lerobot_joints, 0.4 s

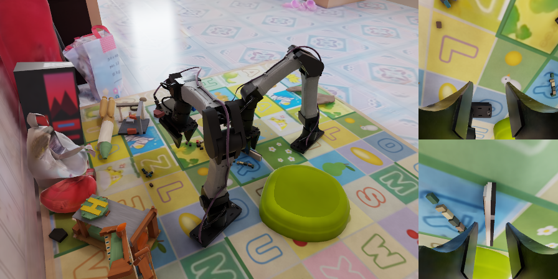R joints 55 101 62 -49 -1 54, 139 -56 34, 1 5 -100, 2 -100 -5, 39. L joints -21 79 74 -67 -7 -20, 249 224 179, 34 0 -94, 1 -100 0, 46. Camera -418 802 873, 53 -58 -62, -73 -68 0
{"right_j1.pos": 54.8, "right_j2.pos": 100.7, "right_j3.pos": 62.3, "right_j4.pos": -49.1, "right_j5.pos": -1.1, "right_j6.pos": 53.8, "right_grip.pos": 44, "left_j1.pos": -21.2, "left_j2.pos": 78.7, "left_j3.pos": 73.8, "left_j4.pos": -66.6, "left_j5.pos": -7.2, "left_j6.pos": -20.3, "left_grip.pos": 53}

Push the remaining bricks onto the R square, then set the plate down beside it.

{"right_j1.pos": 54.3, "right_j2.pos": 98.4, "right_j3.pos": 65.3, "right_j4.pos": -54.6, "right_j5.pos": -1.2, "right_j6.pos": 53.2, "right_grip.pos": 46, "left_j1.pos": -21.2, "left_j2.pos": 78.7, "left_j3.pos": 73.8, "left_j4.pos": -66.6, "left_j5.pos": -7.2, "left_j6.pos": -20.3, "left_grip.pos": 52}
